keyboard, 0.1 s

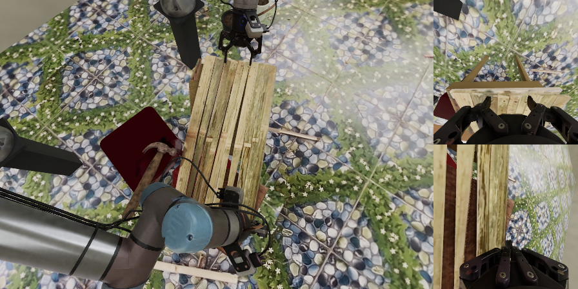R 95 584 -80, 53 84 -11, 83 -54 -16, 0. L 61 583 486, -7 88 -48, 99 -1 -16, 88. Camera 600, -3 96 28, 100 3 0

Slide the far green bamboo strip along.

R> a1
